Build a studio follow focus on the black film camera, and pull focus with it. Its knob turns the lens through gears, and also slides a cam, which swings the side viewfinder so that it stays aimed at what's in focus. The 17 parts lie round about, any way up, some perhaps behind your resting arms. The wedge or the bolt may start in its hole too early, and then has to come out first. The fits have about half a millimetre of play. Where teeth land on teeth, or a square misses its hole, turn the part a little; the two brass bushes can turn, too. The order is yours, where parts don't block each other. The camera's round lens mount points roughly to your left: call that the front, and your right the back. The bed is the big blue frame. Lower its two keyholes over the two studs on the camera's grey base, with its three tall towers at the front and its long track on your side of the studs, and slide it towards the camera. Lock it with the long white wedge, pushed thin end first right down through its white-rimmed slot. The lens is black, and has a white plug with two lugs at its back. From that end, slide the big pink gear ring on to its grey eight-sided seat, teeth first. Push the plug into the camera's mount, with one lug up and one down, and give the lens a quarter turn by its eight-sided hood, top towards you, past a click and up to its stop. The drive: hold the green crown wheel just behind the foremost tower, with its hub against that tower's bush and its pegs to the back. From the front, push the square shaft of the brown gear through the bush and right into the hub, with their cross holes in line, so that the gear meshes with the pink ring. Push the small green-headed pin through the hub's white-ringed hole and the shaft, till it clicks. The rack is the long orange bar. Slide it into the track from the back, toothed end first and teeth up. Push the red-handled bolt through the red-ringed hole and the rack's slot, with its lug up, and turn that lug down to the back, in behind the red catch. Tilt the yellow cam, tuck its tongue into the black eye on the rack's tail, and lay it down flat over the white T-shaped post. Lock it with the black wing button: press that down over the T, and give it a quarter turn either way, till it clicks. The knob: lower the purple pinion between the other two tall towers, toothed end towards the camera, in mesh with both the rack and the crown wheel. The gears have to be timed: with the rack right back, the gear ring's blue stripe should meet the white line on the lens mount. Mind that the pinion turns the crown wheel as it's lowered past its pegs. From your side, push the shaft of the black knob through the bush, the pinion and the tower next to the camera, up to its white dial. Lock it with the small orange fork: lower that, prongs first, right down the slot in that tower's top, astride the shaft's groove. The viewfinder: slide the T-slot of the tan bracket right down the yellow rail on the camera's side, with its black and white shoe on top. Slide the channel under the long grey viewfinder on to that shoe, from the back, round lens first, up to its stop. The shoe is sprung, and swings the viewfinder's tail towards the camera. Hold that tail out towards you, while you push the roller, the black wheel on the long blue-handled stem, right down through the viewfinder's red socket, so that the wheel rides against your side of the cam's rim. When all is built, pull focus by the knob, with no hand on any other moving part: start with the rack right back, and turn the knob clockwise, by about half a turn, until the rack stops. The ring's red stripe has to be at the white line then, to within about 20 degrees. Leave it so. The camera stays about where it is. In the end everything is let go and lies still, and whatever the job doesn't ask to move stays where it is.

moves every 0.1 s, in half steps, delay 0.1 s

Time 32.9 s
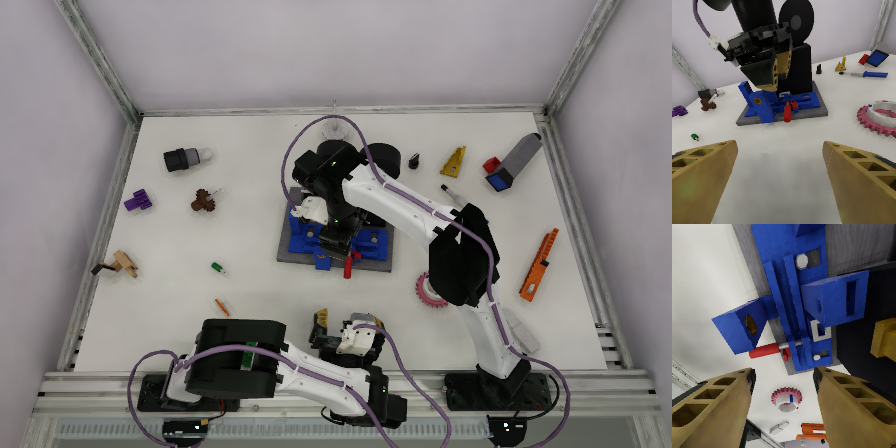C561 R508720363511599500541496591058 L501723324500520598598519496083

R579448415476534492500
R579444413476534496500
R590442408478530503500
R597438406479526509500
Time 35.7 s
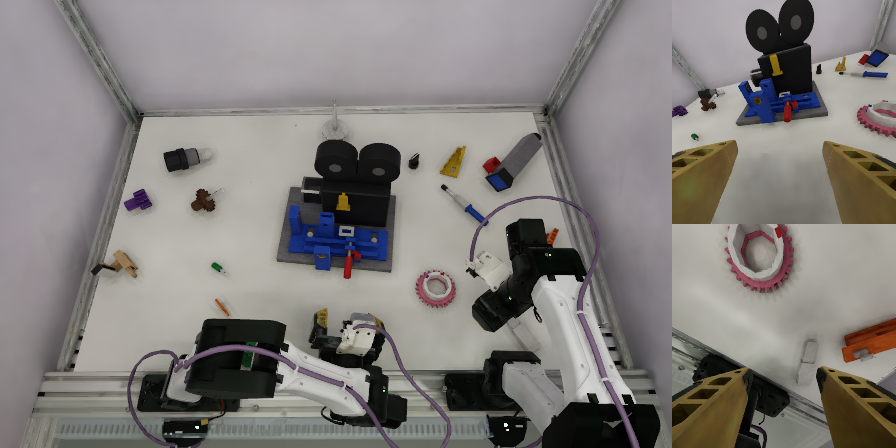C561 R581723325502600504581495558062 L501723324500520598598519496083

R523528473491486504500
R521528467490490507500
R523528461488494508500
R513526465488494508500
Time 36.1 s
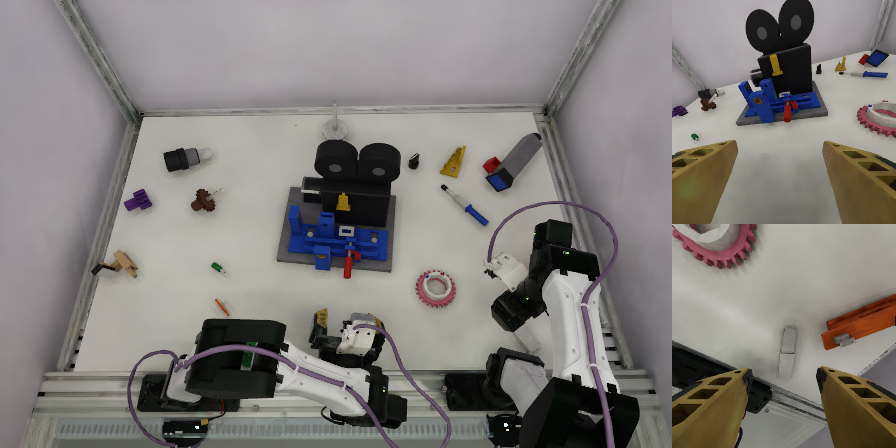C561 R592726324509600503582491556062 L501723324500520598598519496083

R501524468490490511500
R486520471492490513500
R479520468493496514500
R474520467492498517500
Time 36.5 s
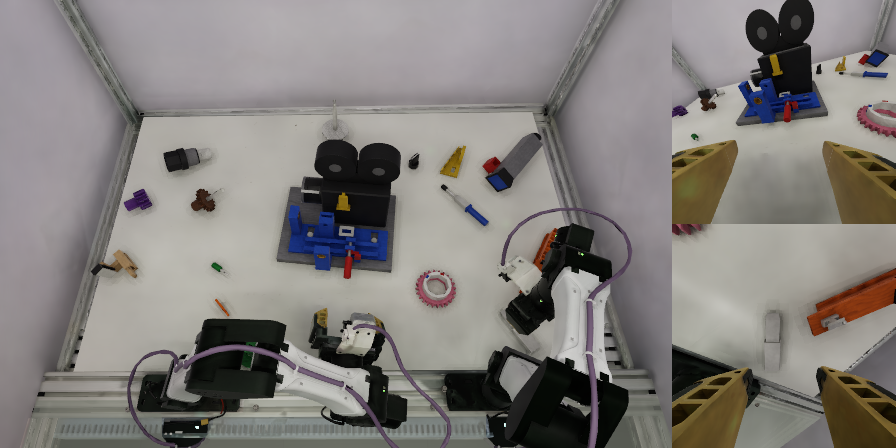C561 R599728323512599500582489556062 L501723324500520598598519496083

R474520464491504520500
R471520466491504520500
R469520467491504520500
R468520469491504520500
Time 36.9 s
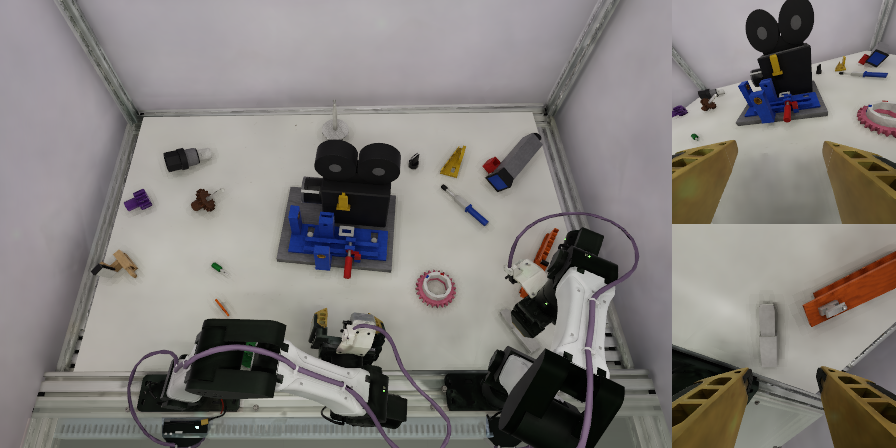C561 R602729321512599498585490552062 L501723324500520598598519496083

R466518470493502519500
R461516473496500519500
R456514476496496519500
R455512479496496519500
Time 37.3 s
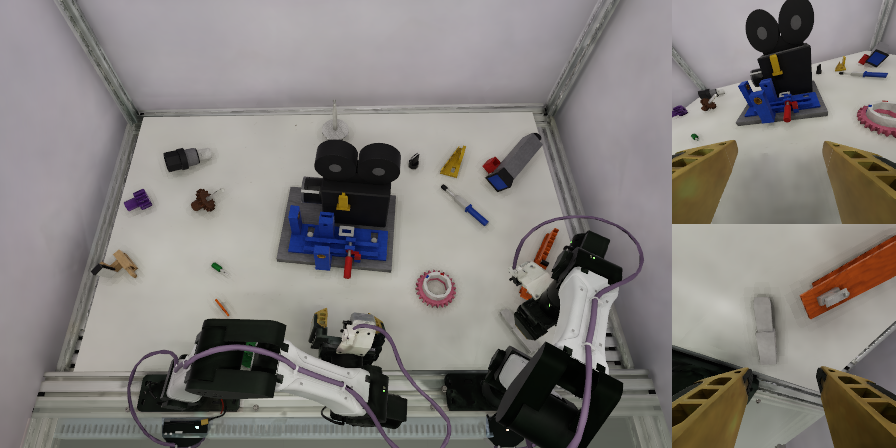C561 R603730320512599496587491549062 L501723324500520598598519496083

R454512480496496519500
R455512479496496519500
R459508481496496517500
R464502485498496516500
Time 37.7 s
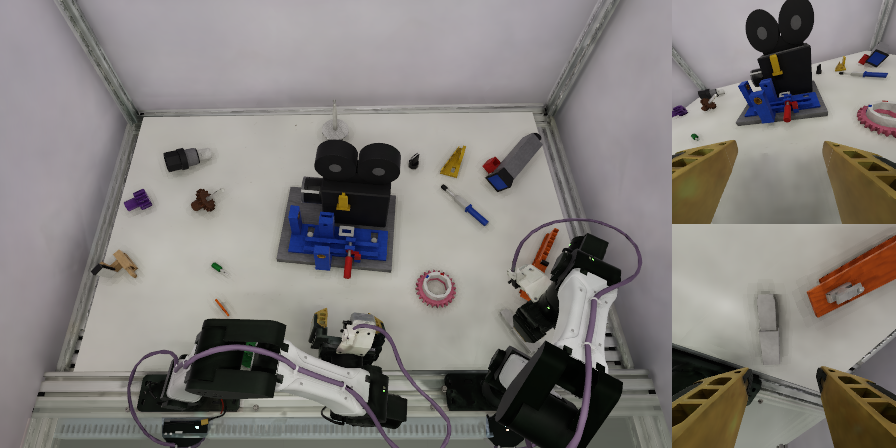C561 R602731318510599494587494549062 L501723324500520598598519496083

R470500491500498512500
R480500494499498510500
R488500496500498507500
R494500499
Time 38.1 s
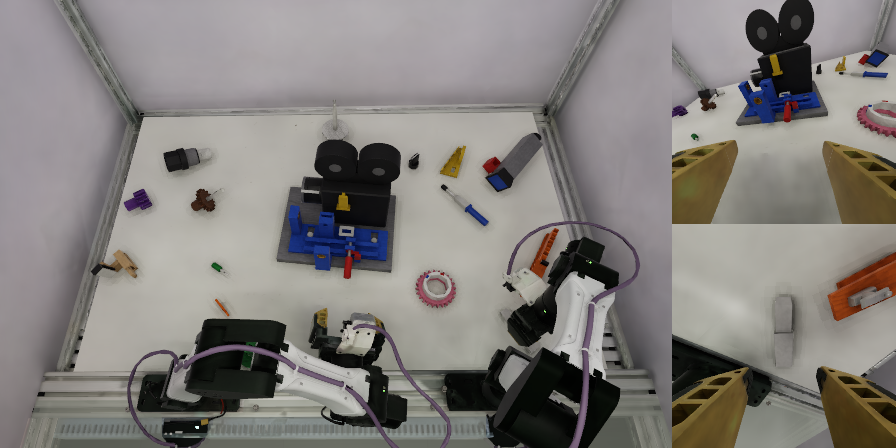C561 R598731317505600494587498550062 L501723324500520598598519496083

hold
hold
hold
hold
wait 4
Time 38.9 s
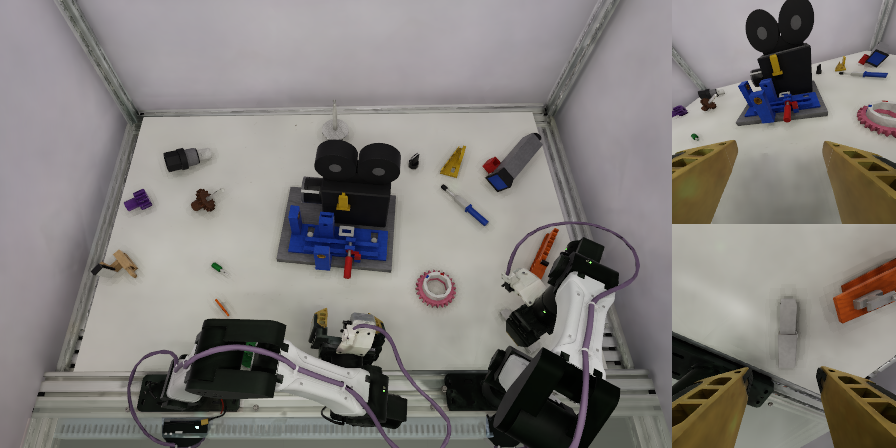C561 R598731317503600495586500550062 L501723324500520598598519496083

hold
R510512515507500496500
R517522530515498493500
R515542523513500494494
R514552517511500498494
R510552515507502500500
R510544515506502498500
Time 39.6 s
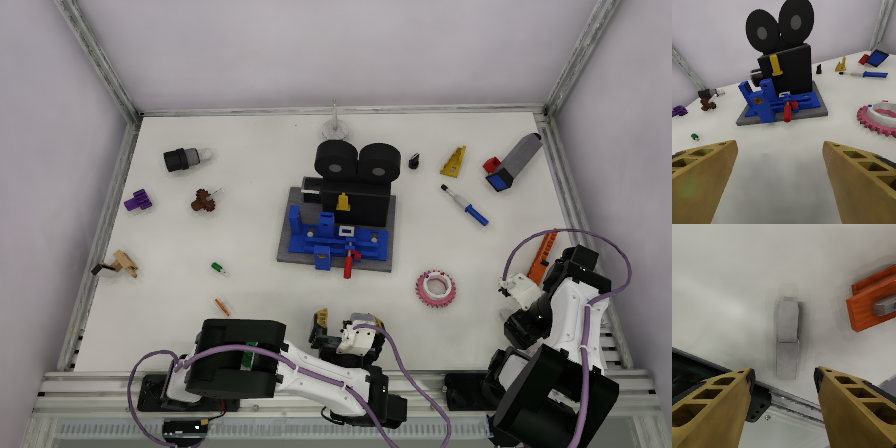C561 R598738317504600496586499551057 L501723324500520598598519496083

R509536518508500497500
R508530516508500497500
R506524513504500499500
R504520509
